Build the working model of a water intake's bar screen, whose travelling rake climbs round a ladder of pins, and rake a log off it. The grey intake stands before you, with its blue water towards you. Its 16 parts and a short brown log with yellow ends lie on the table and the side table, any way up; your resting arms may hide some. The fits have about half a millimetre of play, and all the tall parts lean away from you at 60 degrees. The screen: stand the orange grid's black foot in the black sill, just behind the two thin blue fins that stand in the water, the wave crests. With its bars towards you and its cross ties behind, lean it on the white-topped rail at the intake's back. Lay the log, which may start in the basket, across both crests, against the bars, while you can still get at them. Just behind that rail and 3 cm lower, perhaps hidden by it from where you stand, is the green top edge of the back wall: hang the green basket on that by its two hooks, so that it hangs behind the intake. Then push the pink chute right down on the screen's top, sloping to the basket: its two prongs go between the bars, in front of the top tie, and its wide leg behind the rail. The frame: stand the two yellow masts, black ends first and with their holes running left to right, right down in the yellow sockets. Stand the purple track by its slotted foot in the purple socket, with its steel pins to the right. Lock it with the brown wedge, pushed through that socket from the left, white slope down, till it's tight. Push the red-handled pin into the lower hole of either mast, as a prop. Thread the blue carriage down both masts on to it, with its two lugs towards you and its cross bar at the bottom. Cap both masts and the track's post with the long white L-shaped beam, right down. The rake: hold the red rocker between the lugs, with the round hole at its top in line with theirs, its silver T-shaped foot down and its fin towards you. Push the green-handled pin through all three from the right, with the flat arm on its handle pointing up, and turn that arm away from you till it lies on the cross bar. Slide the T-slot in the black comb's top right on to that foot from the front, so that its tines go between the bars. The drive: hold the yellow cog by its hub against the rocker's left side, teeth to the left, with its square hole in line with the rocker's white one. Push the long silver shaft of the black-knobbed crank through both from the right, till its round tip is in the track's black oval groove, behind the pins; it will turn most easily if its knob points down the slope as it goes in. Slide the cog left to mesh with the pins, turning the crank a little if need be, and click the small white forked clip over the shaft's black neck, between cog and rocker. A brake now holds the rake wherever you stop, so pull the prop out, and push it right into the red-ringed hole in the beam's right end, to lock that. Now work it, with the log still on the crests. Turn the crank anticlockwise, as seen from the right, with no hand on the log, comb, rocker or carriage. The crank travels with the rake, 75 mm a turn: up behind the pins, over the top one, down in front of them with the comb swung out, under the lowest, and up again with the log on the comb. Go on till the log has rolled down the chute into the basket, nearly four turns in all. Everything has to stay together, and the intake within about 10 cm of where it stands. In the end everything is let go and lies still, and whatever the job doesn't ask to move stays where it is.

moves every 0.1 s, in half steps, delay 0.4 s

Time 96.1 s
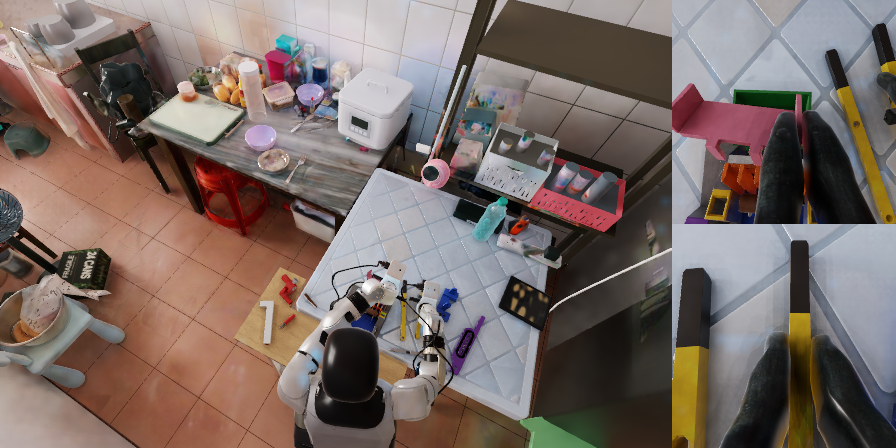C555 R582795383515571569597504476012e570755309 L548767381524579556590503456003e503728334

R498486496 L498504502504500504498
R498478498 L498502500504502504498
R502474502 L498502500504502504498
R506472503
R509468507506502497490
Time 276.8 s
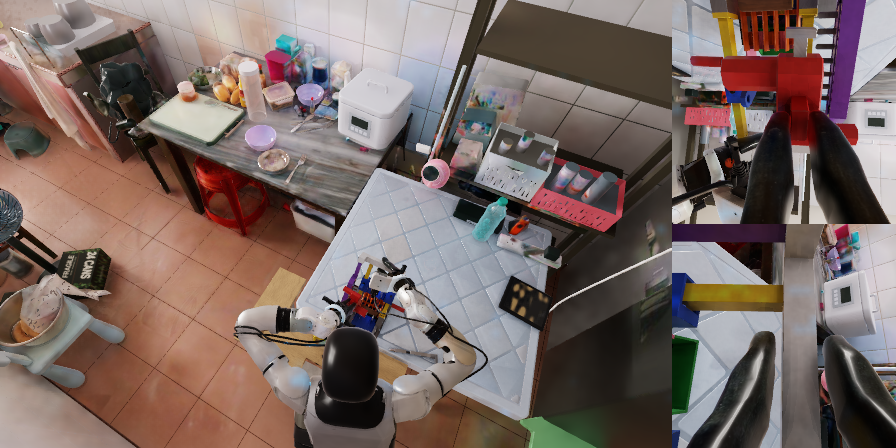C555 R539744390462536585526416548027e583730315 L517750358544565562417503556010e449718331

R495512492
R495510492
R495512492
R495512492
R495512492
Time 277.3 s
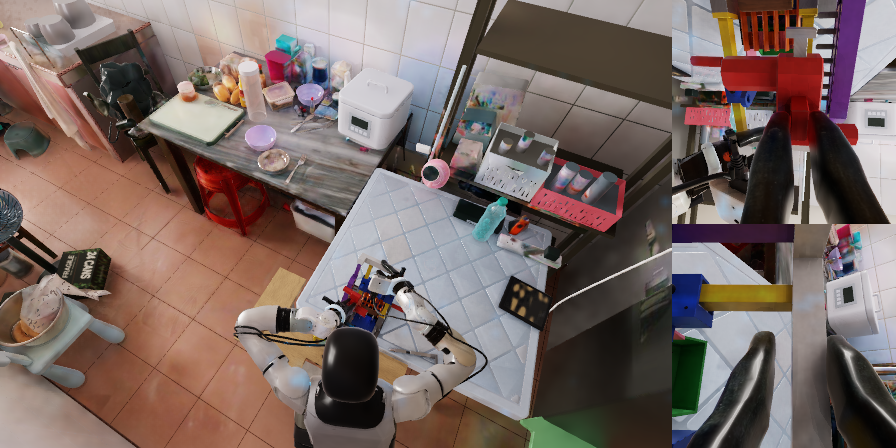C555 R538746389461536585526416548027e583731314 L517750358544565562417503556010e449718331

R495512492
R495514492
R495514492
R497512494
R497510494
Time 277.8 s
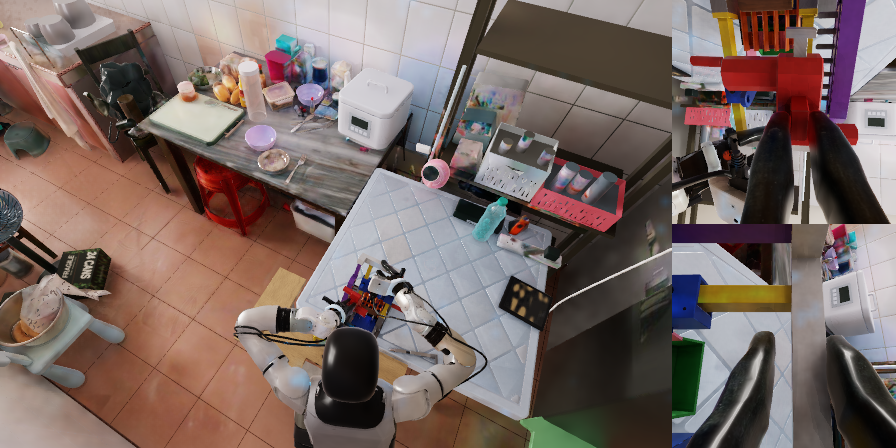C555 R538746389462534586527415546028e583732314 L517750358544565562417503556010e449718332

R498510496
R498510496
R498510496
R498508496
R498508496
R500508496
R500508498
R500508498
R498508498
R498508498
R500508498
R498508498
R500504498
R500500500500500500500
R500502498500500500516
R500502498500500500516
R500496502502500500508
R503490506
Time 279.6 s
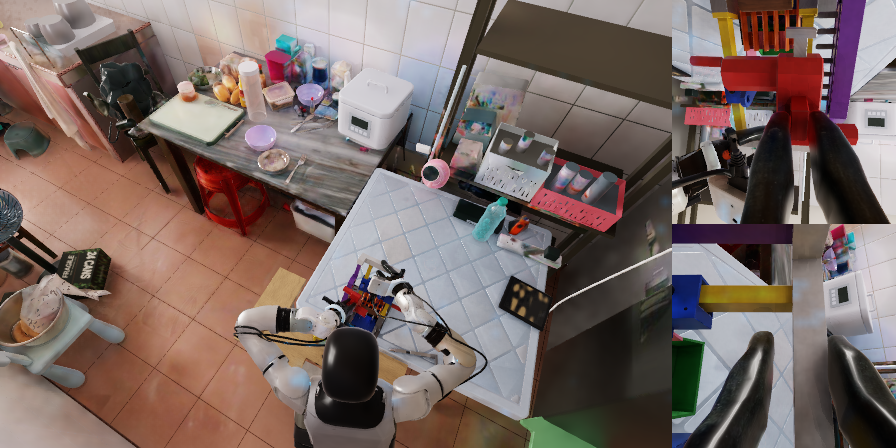C555 R538746388462534586527415545029e583732314 L517750358544565562417503556010e449718332

R503490506
R502490504
R503484492
R502480482
R503474470
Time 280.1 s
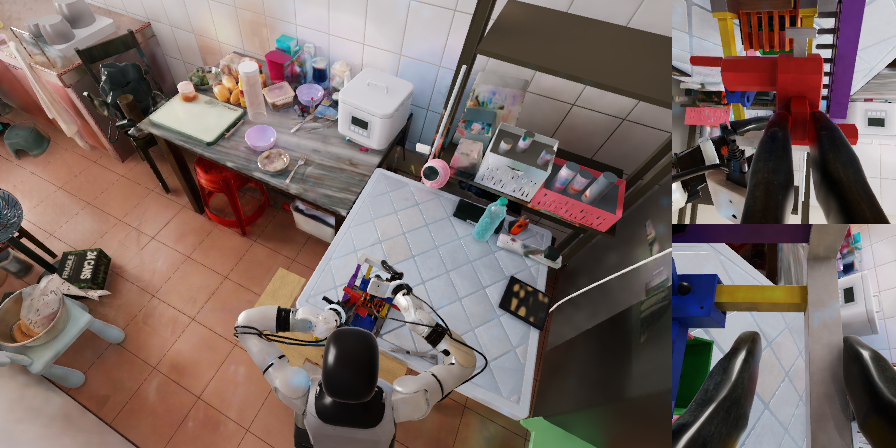C555 R537748387461536585526416548044e583732314 L517750358544565562417503556010e449718332

R503472466
R503470464
R503470464
R503480451495500509493
R502494440485496513493
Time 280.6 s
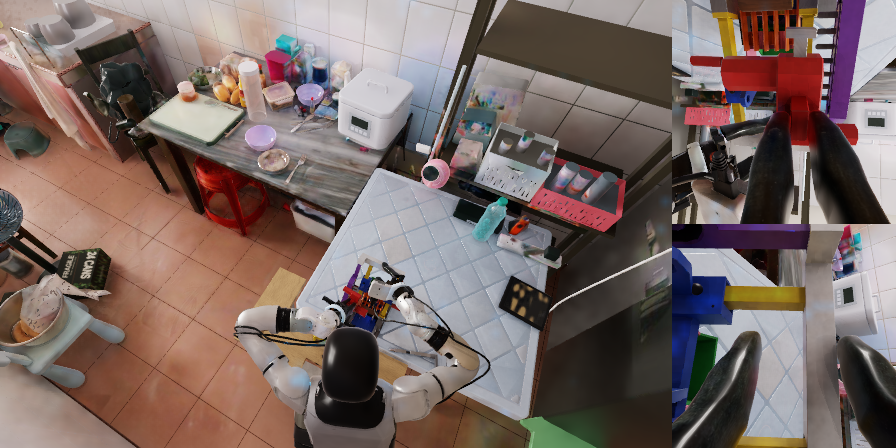C555 R538746384461536585525416548044e585731311 L517750358544565562417503556010e449718332

R499506430478492518500
R495508426476488518500
R491500449483490516500
R492506453485490515500
R495522448483490516500
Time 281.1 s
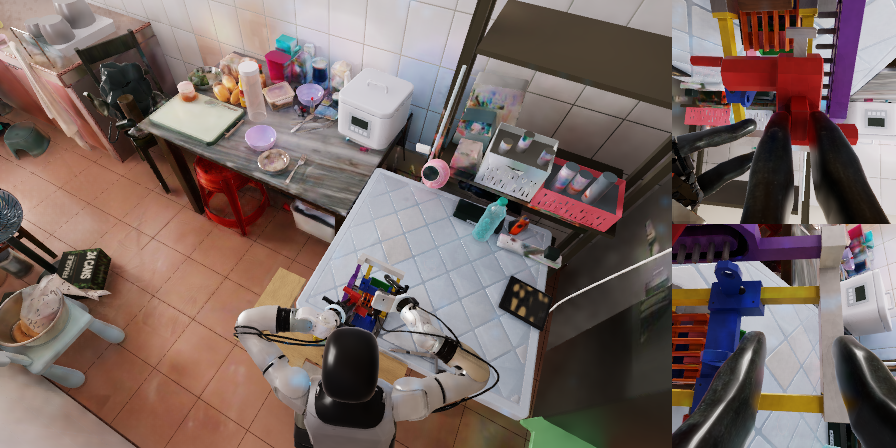C555 R539745372458542581529422555038e588728304 L517750358544565562417503556010e449718332

R497526450483492514500
R491520451487490515500
R493528446483490516500
R495530448483490514500
R496526452487490513500
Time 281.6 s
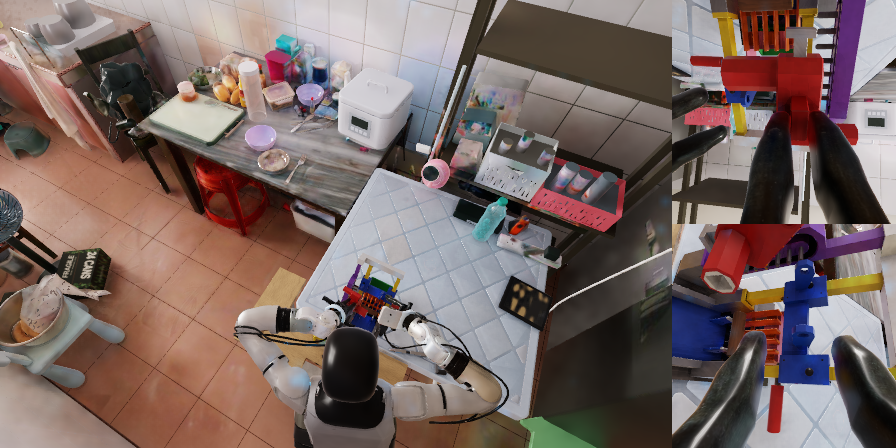C555 R538752358448551568533438571038e591725293 L517750358544565562417503556010e449718332

R497532448483490514500e499490464
R502534454485492511500e497490470
R499534452485490511500
R499540446481490514500
R499542446481492512500
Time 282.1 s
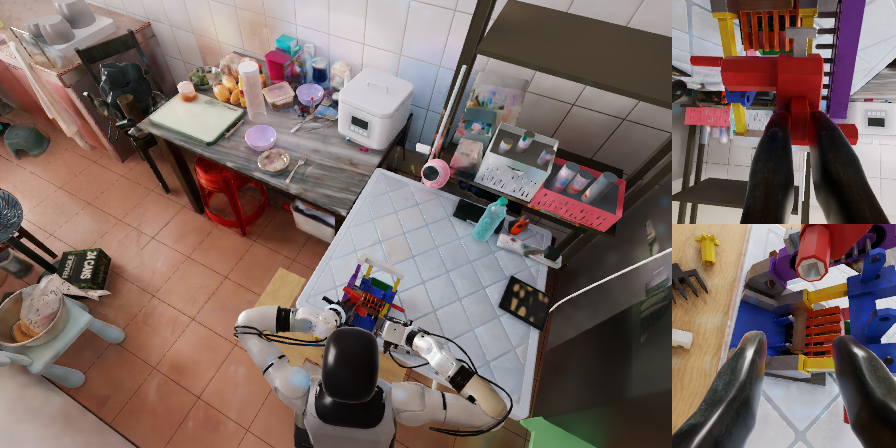C555 R537761345437555555534456583038e592725283 L517750358544565562417503556010e449718332

R499546446479492512500
R498552440477492512500
R501552442477492512500
R501558442477492512500
R499562446479492512500
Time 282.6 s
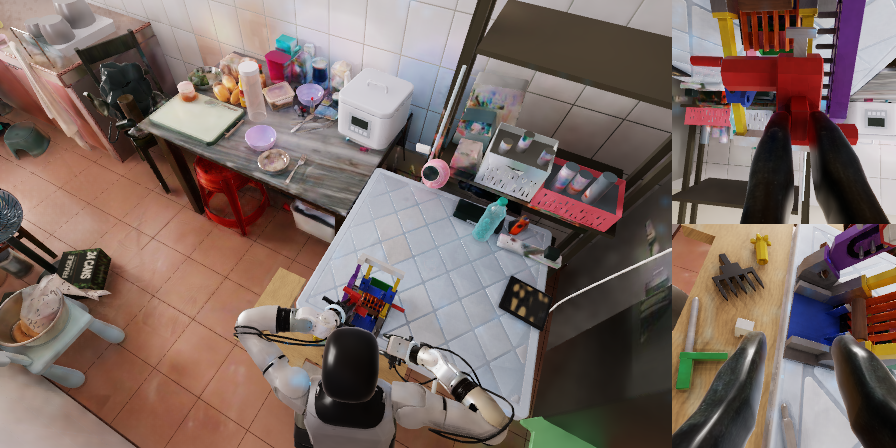C555 R537769333429555543532471590038e591726277 L517750358544565562417503556010e449718332

R499562448481494510500
R498544462484496505500
R499536466486496505500
R499532470488496505500
R499532470488496505500
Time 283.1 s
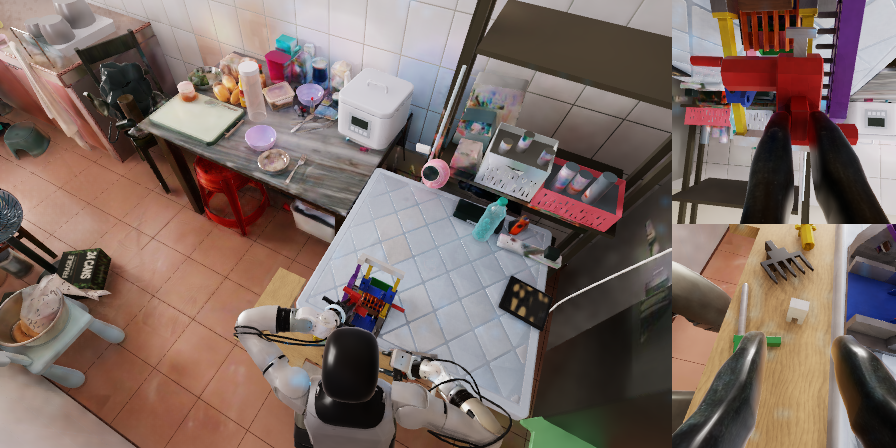C555 R537780322421553531529488595038e589731273 L517750358544565562417503556010e449718332

R499528472490498505500
R498524474490498505500
R498520476492498503500
R498518480492498503500
R498516480492500503500
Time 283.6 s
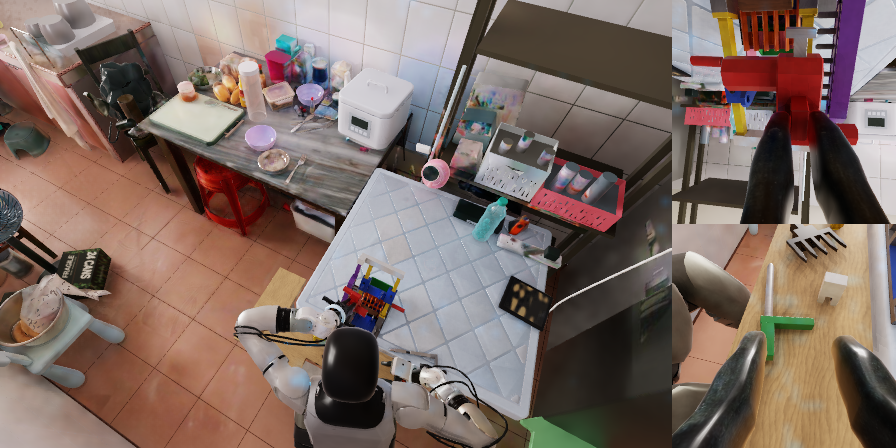C555 R537788317418552524526496596038e587736272 L517750358544565562417503556010e449718332

R496516480492500503500
R496514480494498503500
R497510484
R499506488
R497504490
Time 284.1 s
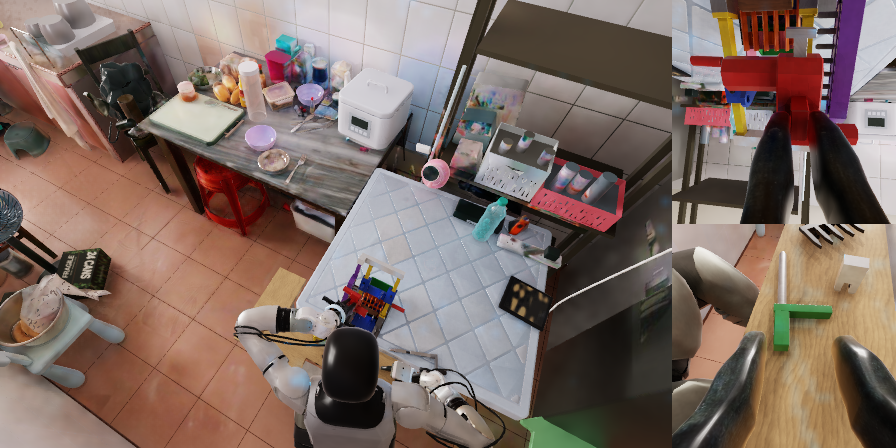C555 R537791314417552521525500597038e586739271 L517750358544565562417503556010e449718332

R497502490
R497502490
R497502490
R497502492
R499502494
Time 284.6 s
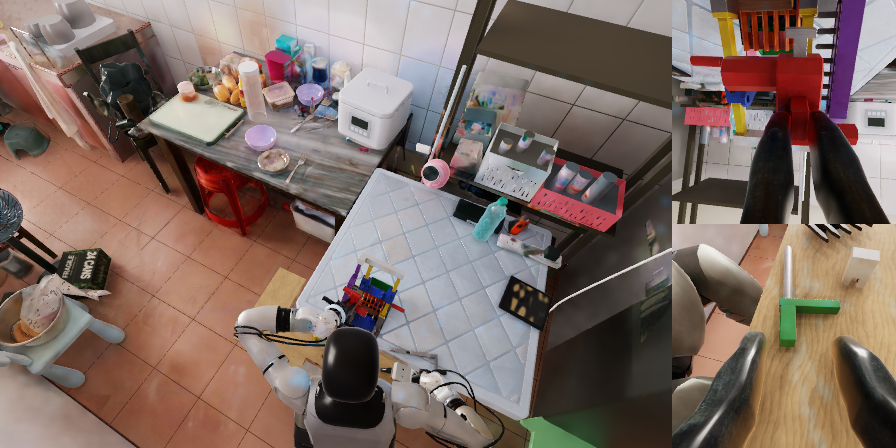C555 R537792313417551520524501597038e586740271 L517750358544565562417503556010e449718332

hold
hold
hold
hold
R488506501498500500486
R476514502496500500486
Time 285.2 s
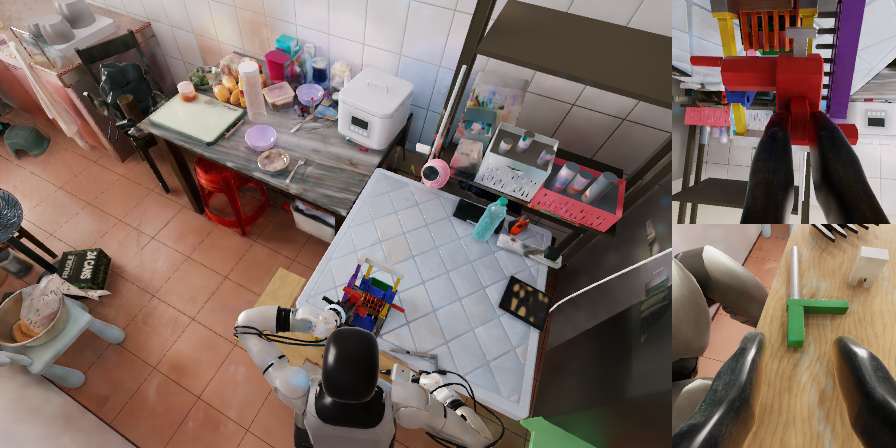C555 R536793312416551519523502597038e586740271 L517750358544565562417503556010e449718332

R468518505498500500492
R470518505
R476514504
R480512502
R484510501
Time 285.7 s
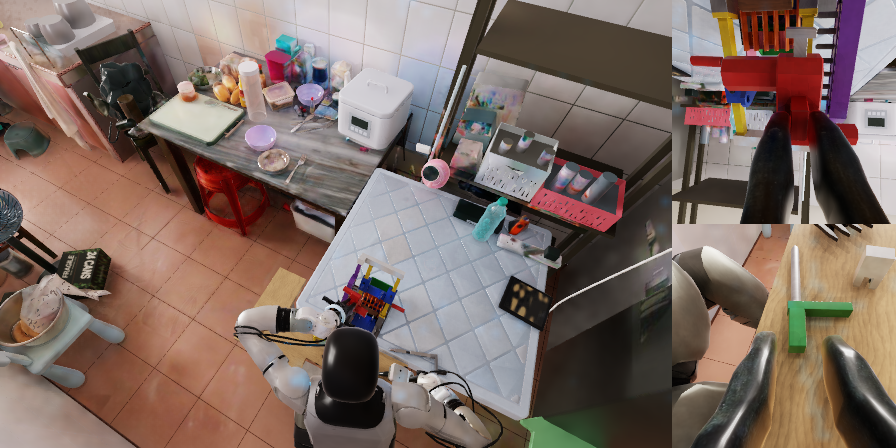C555 R534794313416551519524503597025e585741271 L517750358544565562417503556010e449718332

R486506501
R492504501
R496502500
R496500500498500500476
R496500500498500500476
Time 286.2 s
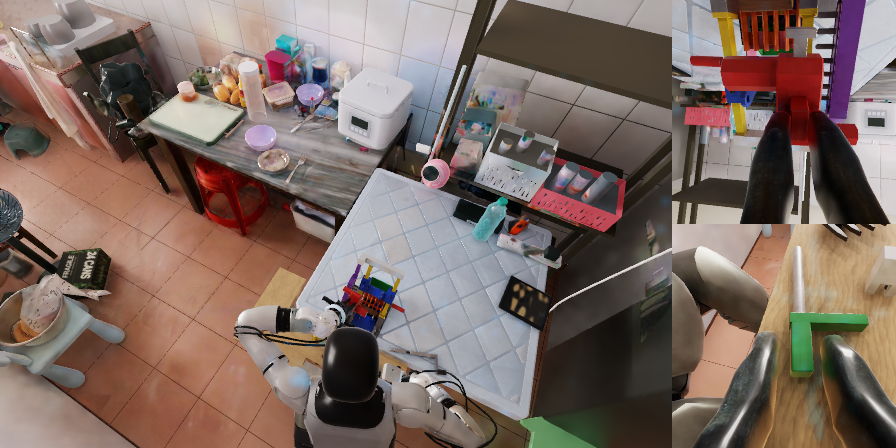C555 R530797313416551519523503597025e583745272 L517750358544565562417503556010e449718332

R496500500498500500490
R498502500500500500490
R500502498500500500490
R500492500
R502484500
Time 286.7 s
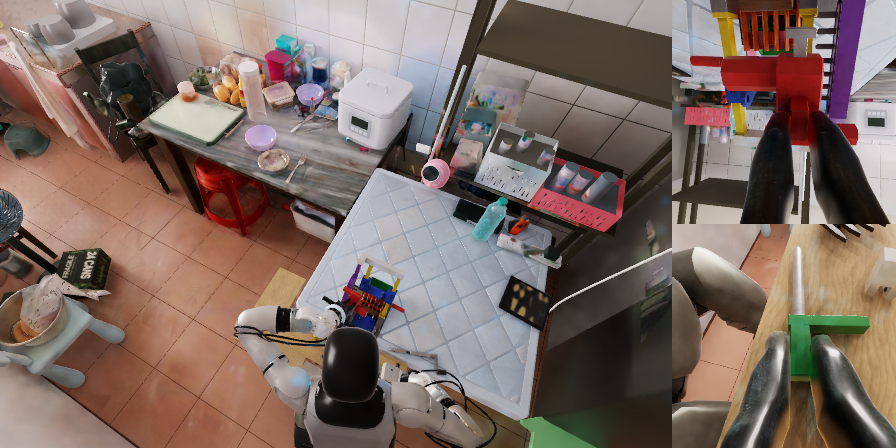C555 R529797314416551519524503597012e583745272 L517750358544565562417503556010e449718332

R500464500
R501448506
R499456508
R497474510
R497488508
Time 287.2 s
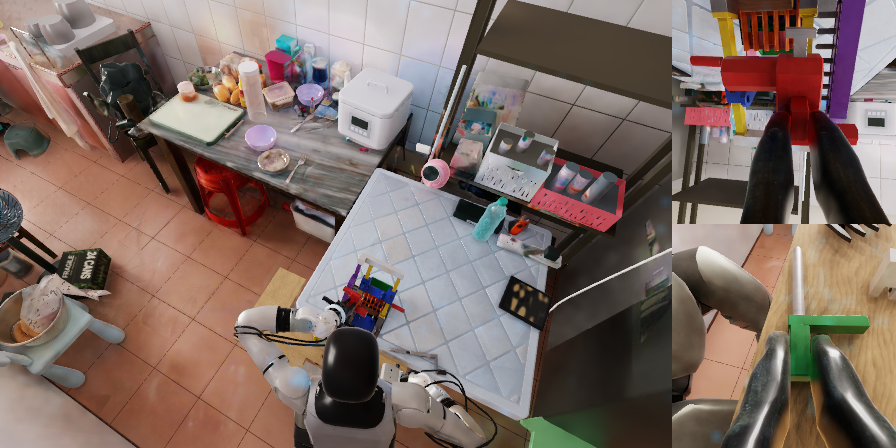C555 R529796313417553517523504597012e584744272 L517750358544565562417503556010e449718332

R499494506
R501494506
R501494506
R500494504
R500496502
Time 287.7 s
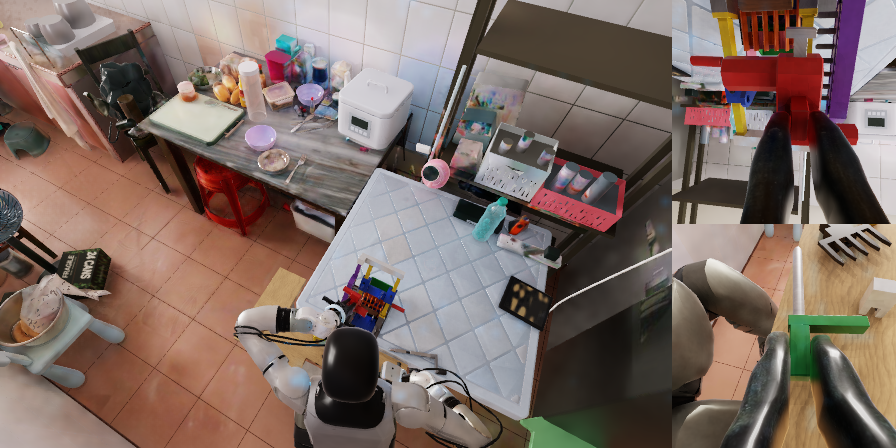C555 R529791313417552517523504597012e586741272 L517750358544565562417503556010e449718332

hold
hold
hold
hold
R514488517510502497490 L528508501510494497490
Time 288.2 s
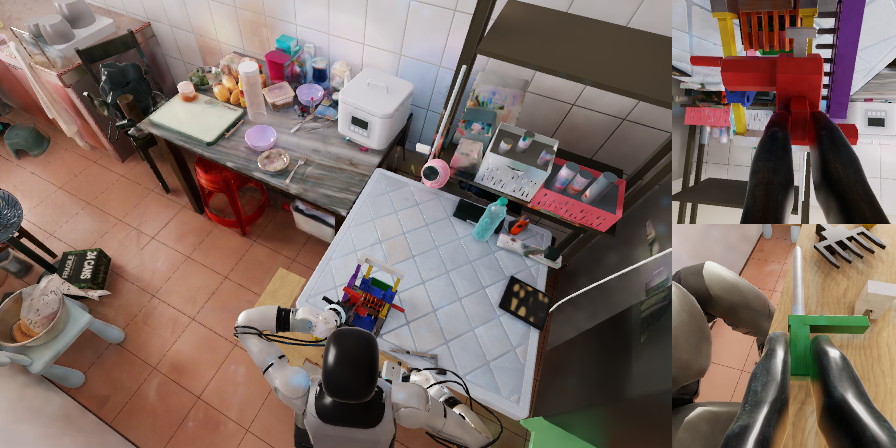C555 R529790313416552518523503597012e586740272 L517750358544565562417503556010e450719332

R525476532521504492490 L556518501518486496490
R530468539527506491490 L568520502522484494491
R533462547533506491490 L549518511520482496491
R539456557539508488490 L536518519518482498491
R532466543529506489490 L522512516514488499490
R532466543531506489490 L507504511510494499490
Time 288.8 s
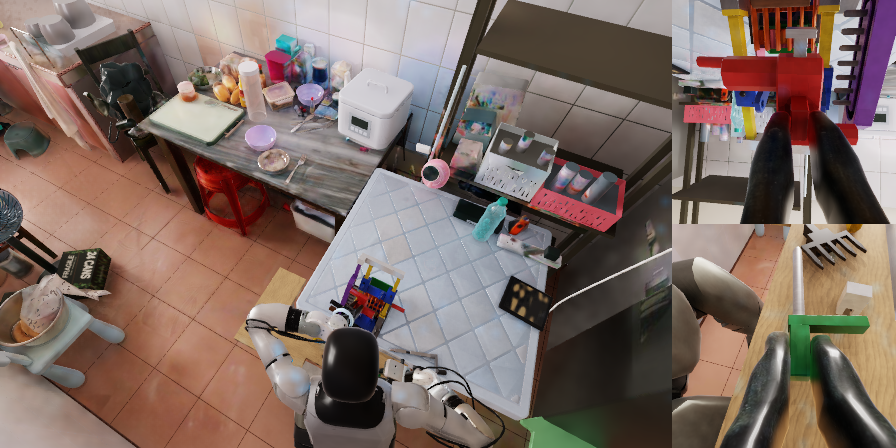C555 R532789316418553522525498597012e586739272 L522752357544562565416502555010e455722336

R539462551535506487490 L499498508506496499490
R532470541529504489490 Le504482502
R538468545531506487490 Le502480502
R543464550535508485490
R538470543529506487490 L498502496
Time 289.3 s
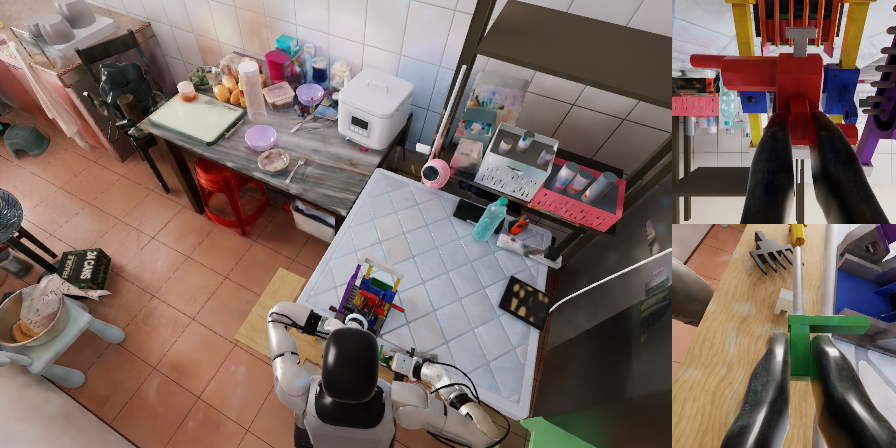C555 R539781325423551538529476593012e588734271 L531756359538554575412498547010e468729340

R538468545531506487490
R545464550535508485490
R538470543529506487490
R540468544531508487490 Le502480502
R543464548533508487490 Le504478502
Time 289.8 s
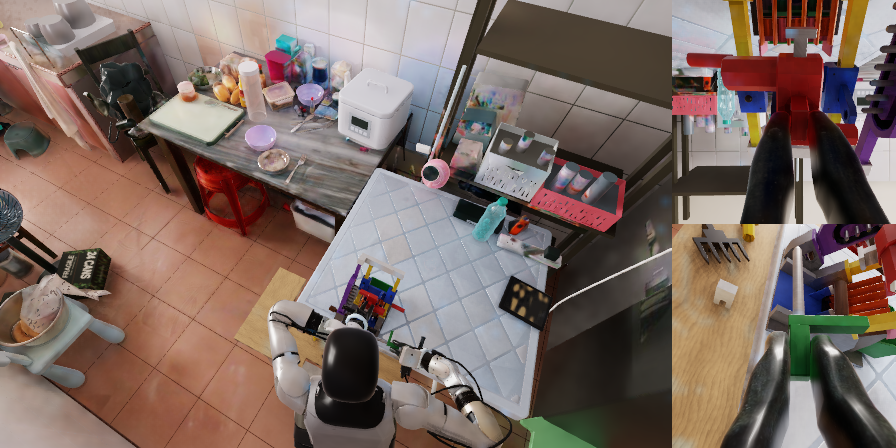C555 R547773335429546553530452582012e588732271 L531756359538554576411498546010e468727341

R540468542529508487490
R536472539525508488490 L498504500
R531474535523508490490
R532472539523508492490
R534472539524512494490
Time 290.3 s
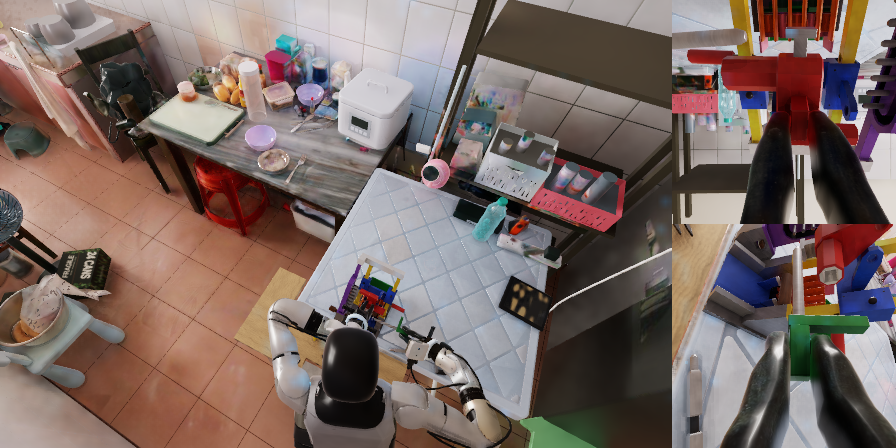C555 R554766344435538566529432568012e589733272 L531755359538553576411497546010e469725341

R534472539522514494490 L502506496e506484501
R533476533518514496490 L501510494e506484501
R529474535516514499490 L499510494
R528474538516516499490 L497512494496502504491
R526470542518518500490 L497510494
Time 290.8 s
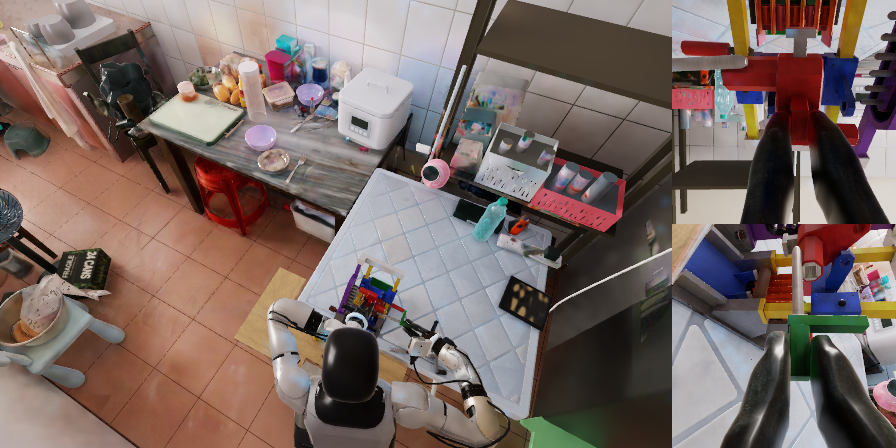C555 R556763348435534568523423560012e589734274 L531754360538551577411499545010e468724341

R526468544518518500490 L499508494
R529466548520520500490 L501508492
R528468544518520502490 L503508492496504502490
R530468539516520502490 L505508489496506502490e506486499
R529470535516518504490 L505508489496506502490e506486501
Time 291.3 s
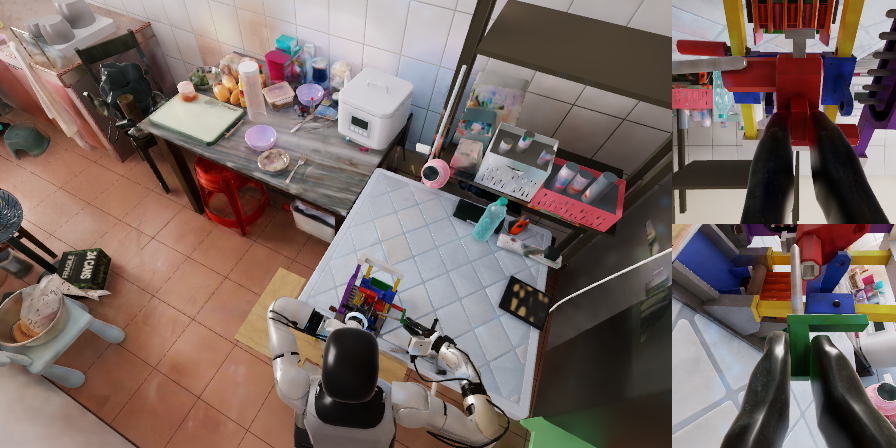C555 R556762349435534569519420557012e589735275 L530754360537551578410499544010e469722341

R529470533514518505490e498510504 L505510489496506502490
R527470532514516505490 L505510487496506502490
R527468532514516503490 L505510487496506502490
R527466532516516502490 L505508487496506502490
R527466532516516502490 L505508487496506502490
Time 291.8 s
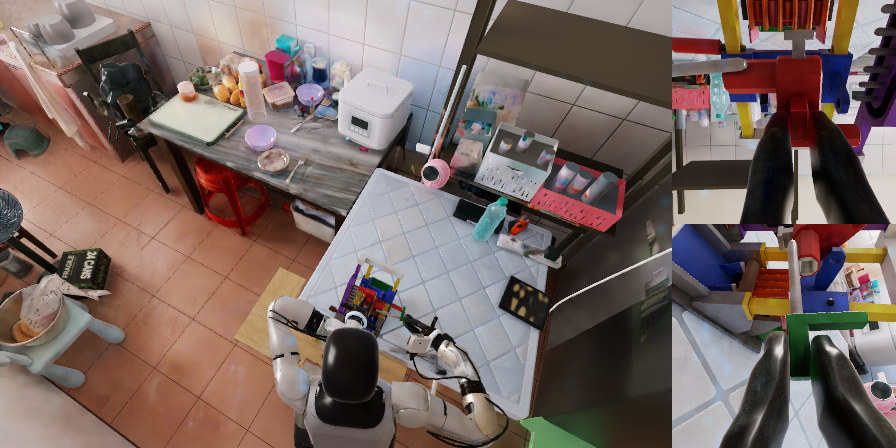C555 R556762351437533570519419555012e589736276 L530753361536551578410498543010e469720341

R527468532514516503490 L505508487496506502490
R529468531514516503490 L505508487496506502490
R529468531514516503490 L505508487496506502490
R527468532514516503490 L505508487496506502490
R527468532514516505490 L505508487498506502490
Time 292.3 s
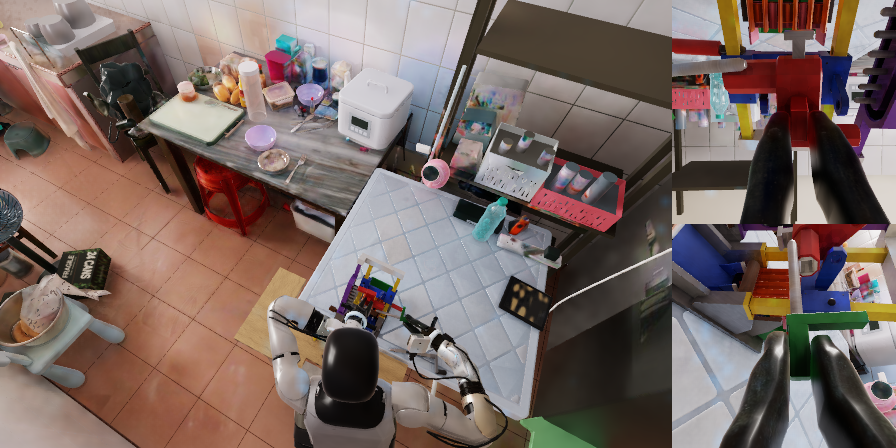C555 R556762351437533570519419555012e588737276 L530754361536551578410498543010e469720341

R527468532514516505490 L505508487498506502490
R527468532514516505490 L505508489498506502490
R527466532514516505490 L507508489498506502490
R500500500500500500490 L500500500500500500490
hold
R504496504
R507490509 L502494502
R507490511504504500490 L502494502
R507490511504504500490 L502494502
R507490511504504502490 L502494502
R507490509504504502490 L502494502
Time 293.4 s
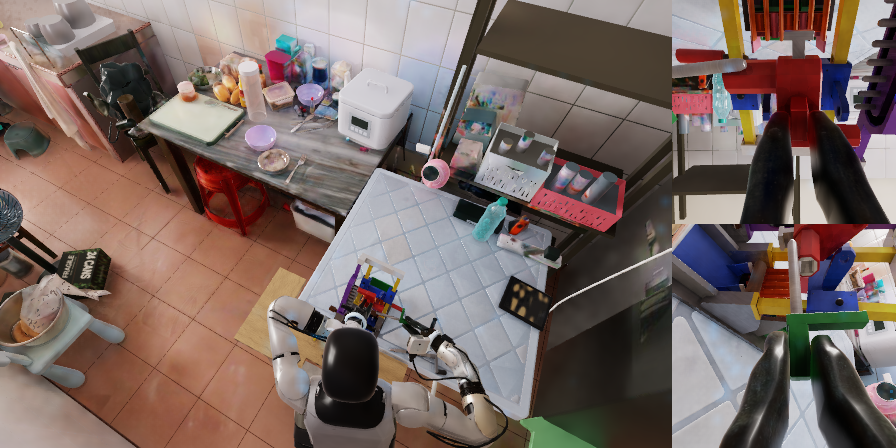C555 R556763350436534569519420557012e588737276 L530755360536553577410497544010e469721341

R507492509504504502490 L502496502
R507494507
R507496505
R504496504
R504496504
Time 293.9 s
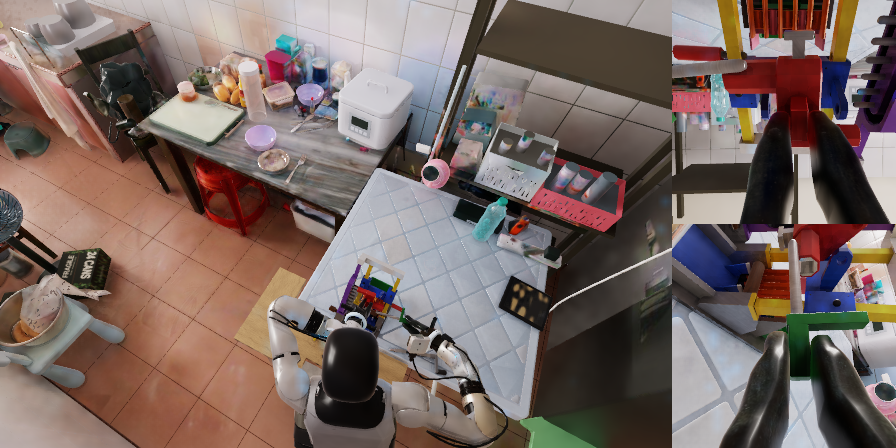C555 R556763351436534569519420557012e588736276 L530754361536552577410498543010e469720341

R504498504
R502498504
hold
R503500492500504500490
R506500481
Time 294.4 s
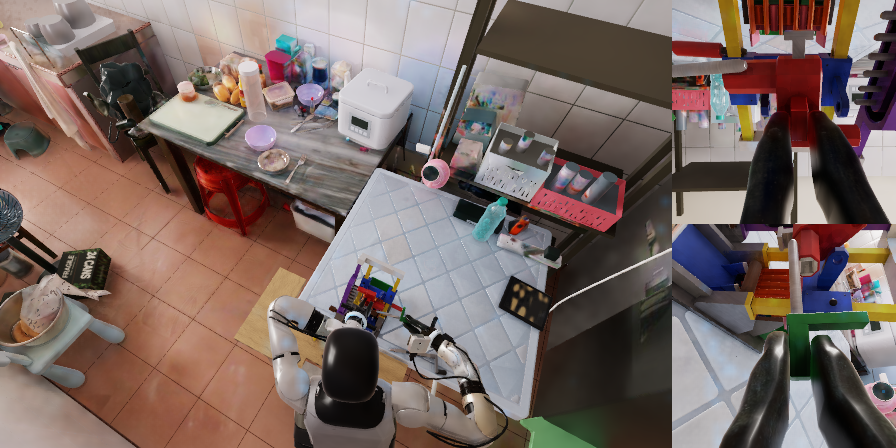C555 R556762351436533570519419556012e588736275 L530754361536552578410498543010e469720341

R526496473504508502490
R543494470506508501490
R544482494510510501490 L500504496496500504490
R529484509506504497490 L504498498492502503490
R509486515504500500490 L504494500494500503490e506474497
R497496514498500500490 L504492504494500501490e506472497
R489502513494500501490 L503496506494498501490
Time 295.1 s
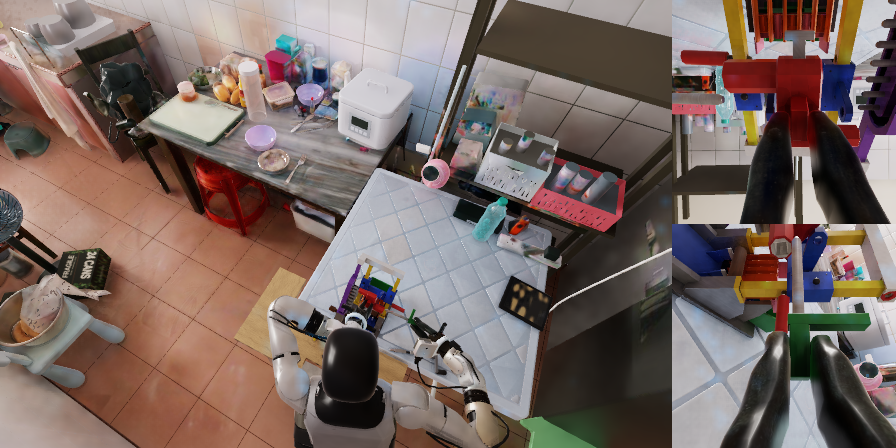C555 R562760349442528576526418550012e587735271 L530755360537553576411497545010e469720341

R483506512492498501490 L501500506494500501490
R480512502492494501490 L501494510
R476516496492490499490 L501490512
R471516493492490499490 L499490512502494496490
R467516495490490497490 L499488512504494496490
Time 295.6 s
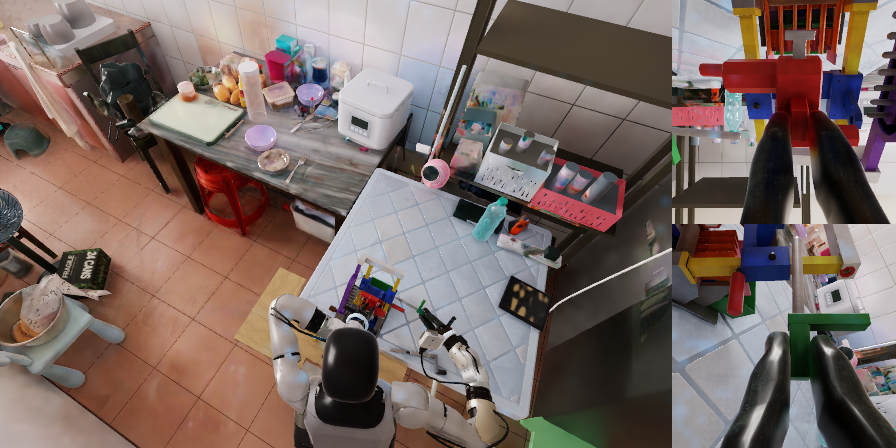C555 R568755355450521584532414541012e588736273 L531756357538560571413497549010e470717341

R465516495490490497490 L499488512504496496490
R465516495492488497490 L501490510
R471516493492488497490 L501494508e504486498
R475518488492488497490 L502496504e504488498
R479520486490490497490
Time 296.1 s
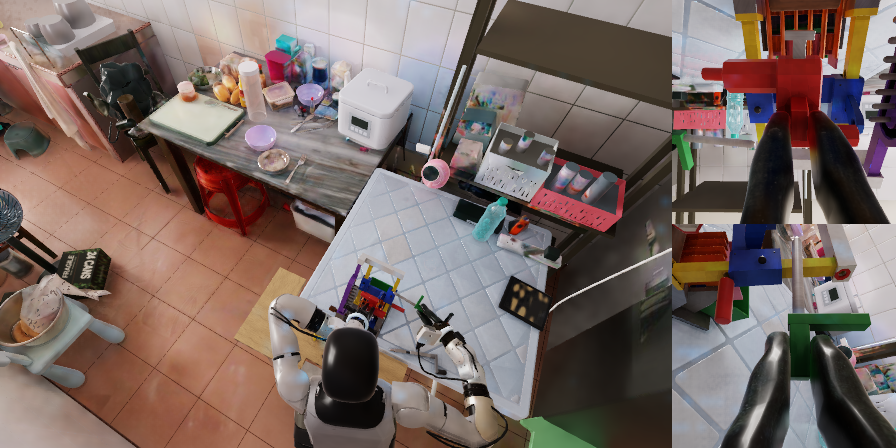C555 R567754358451520585534415540012e588736275 L531757358538561570413497549010e470716341

R479518486492490497490
R481518486492490497490
R481518486491488495490
R485516485491490495490
R489510491496494496490
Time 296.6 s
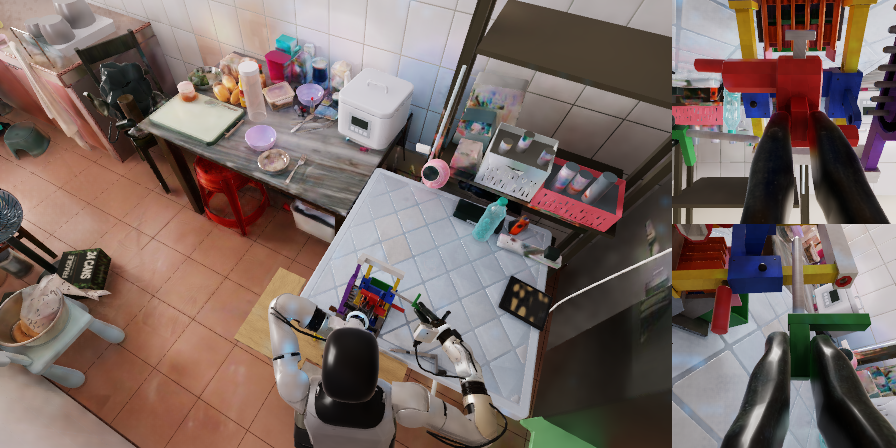C555 R565753359451520585534415540012e588737276 L531756359538559571413497548010e471715340

R494506497
hold
hold
hold
hold
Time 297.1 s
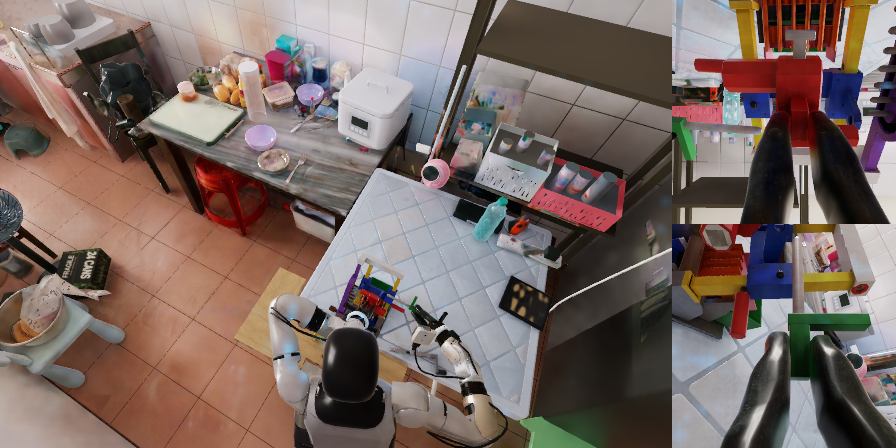C555 R563756357447524582531416545012e588736275 L531756359538559571412498548010e471715340

R498504496498498498490 L498500502498496500491
R491506495493498495490
R491508495493498493490 L498500504498494498491
R494506499495498494490 L499498506
R496504500 L499500506
L499500506
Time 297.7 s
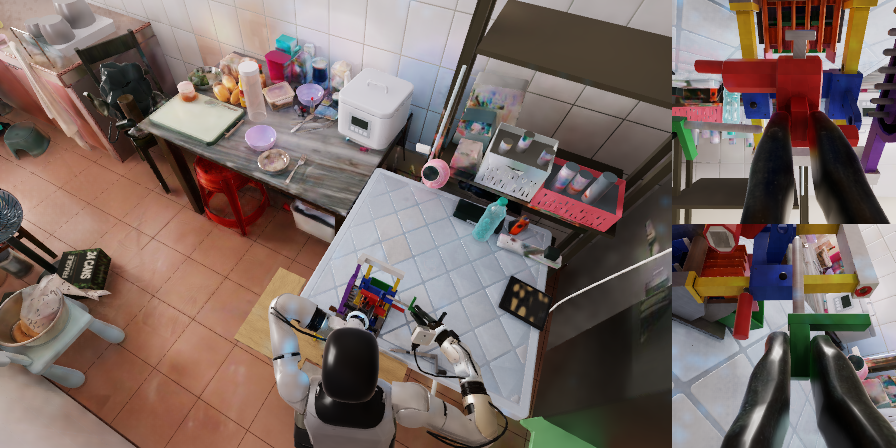C555 R562756357447525581529416546012e588736275 L531756359537560571412498548010e471715340

L499500506
L499500506
L498500504
L498500504
hold
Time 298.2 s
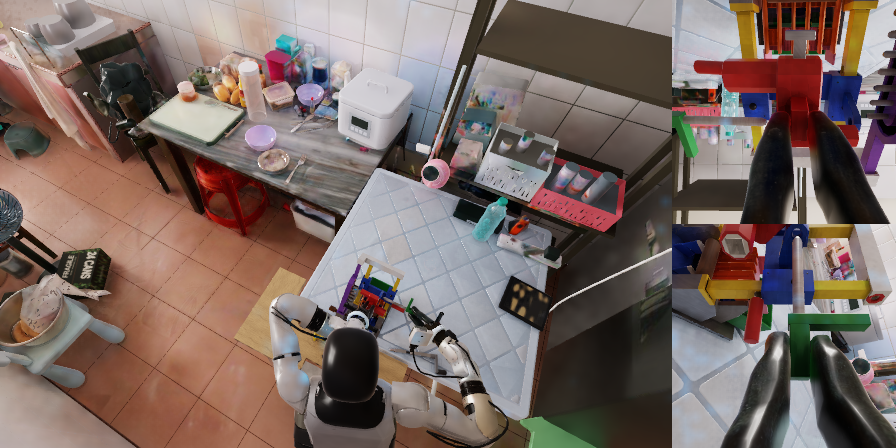C555 R561757356446529579527417548012e589735275 L531756359537560571412498547010e471715340

hold
hold
L502500496
L502500496
L502502496
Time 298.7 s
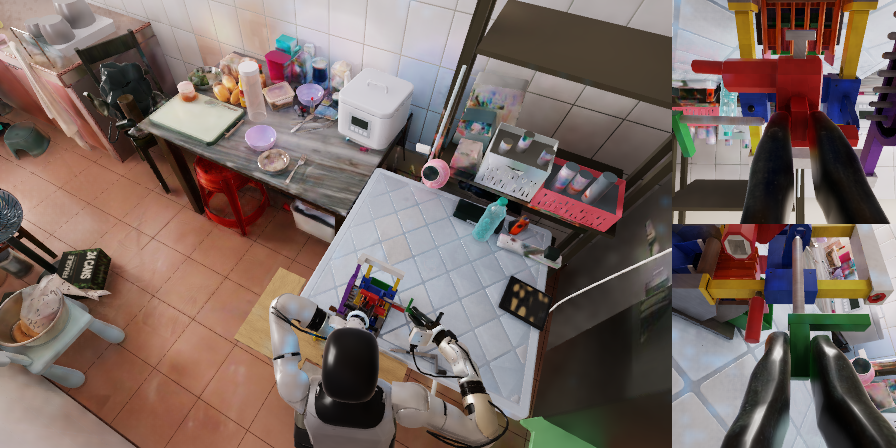C555 R561757356446529579526417548012e589735275 L531756360536560571411499546010e471715340

L500502496
hold
hold
hold
hold
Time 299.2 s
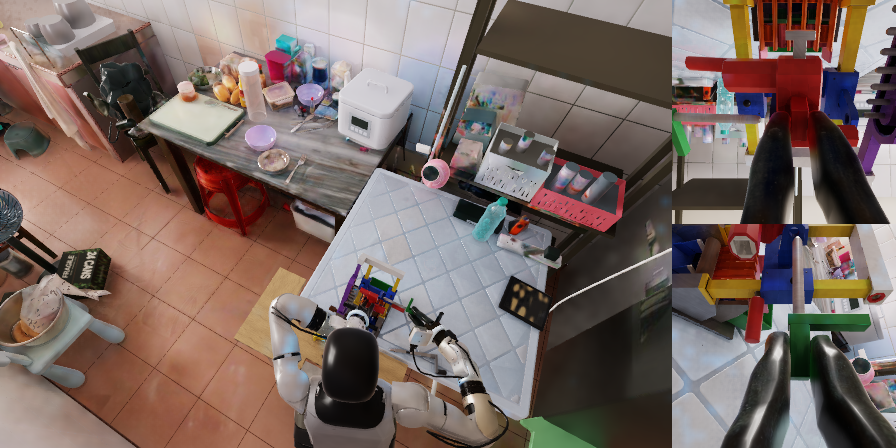C555 R561757356446529579526417548012e589735276 L531756360536560572411499545010e471715340

R498500500500500496490 L500502500
L502506500
L502508502
L504508504
L505506506
L505506508
